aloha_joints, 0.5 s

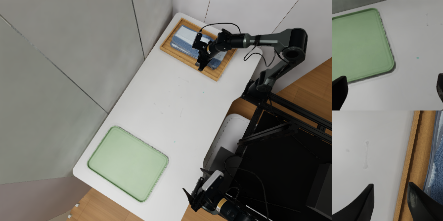R joints 11 88 -58 -5 44 5, 339 -257 169, 33 3 -94, 15 -99 2, 36. L joints -2 2 -29 -8 70 14, 96 279 257, 77 -15 -62, -25 -97 -7, 100. Camera 221 282 1088, 14 -23 -96, -87 -50 0
[-0.029, 0.034, -0.499, -0.133, 1.222, 0.248, 1.00, 0.191, 1.542, -1.005, -0.094, 0.776, 0.082, 0.36]

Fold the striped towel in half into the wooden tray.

[-0.029, 0.034, -0.499, -0.132, 1.222, 0.248, 1.00, 0.191, 1.526, -0.997, -0.068, 0.769, 0.054, 0.38]
